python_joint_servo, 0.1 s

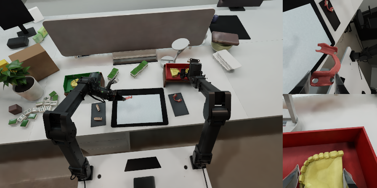R joints -6 115 81 -2 6 5, 554 -381 101, 77 -20 -60, -25 -97 0, 63. L joints -13 107 89 -62 56 14, 342 82 172, -10 -83 -54, -47 -44 76, 33. Camera -86 -1 887, 53 -3 -84, -9 -100 -2
right.servo_j([-0.102, 2.006, 1.407, -0.041, 0.109, 0.094])
right.gripper.move(0.063)
left.servo_j([-0.219, 1.875, 1.560, -1.083, 0.974, 0.252])
left.gripper.move(0.033)

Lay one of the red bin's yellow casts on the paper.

right.servo_j([-0.104, 2.007, 1.413, -0.046, 0.107, 0.093])
right.gripper.move(0.053)
left.gripper.move(0.029)
